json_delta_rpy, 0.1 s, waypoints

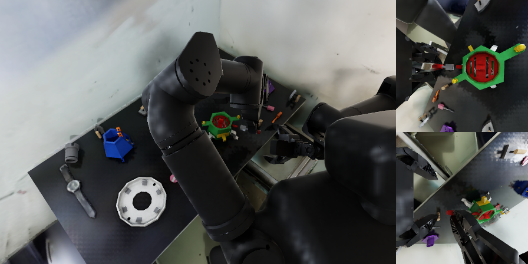R 348 -30 27, 61 33 -72, 79 -23 57, 94. L 381 14 90, -12 -24 -96, 86 -51 2, 13. Camera -29 326 767, 54 -12 -83, -21 -98 1

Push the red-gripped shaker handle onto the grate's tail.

{"right": {"position": {"x": -0.7, "y": 0.0, "z": -0.4}, "rotation": {"roll": 0.2, "pitch": 0.0, "yaw": 0.4}}, "left": {"position": {"x": 2.3, "y": 7.1, "z": -0.1}, "rotation": {"roll": -0.9, "pitch": -1.3, "yaw": 0.1}, "grip": 0.00}}
